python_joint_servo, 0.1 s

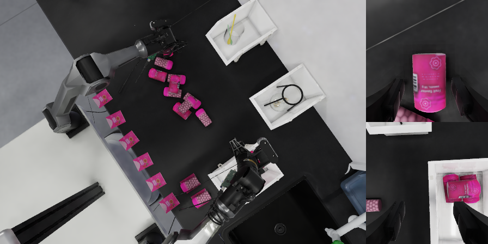R joints 12 119 -111 1 67 13, 484 -194 147, 34 8 -94, 2 -100 -7, 60. L joints -3 137 -112 14 66 -73, 495 320 17, 11 23 -97, 90 -44 -1, 58. Camera 336 -26 935, 4 6 -100, 82 -57 0
right.servo_j([0.204, 2.085, -1.931, 0.009, 1.171, 0.222])
right.gripper.move(0.060)
left.servo_j([-0.053, 2.387, -1.948, 0.248, 1.151, -1.267])
left.gripper.move(0.058)

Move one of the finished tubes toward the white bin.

left.servo_j([-0.045, 2.381, -1.927, 0.242, 1.117, -1.263])
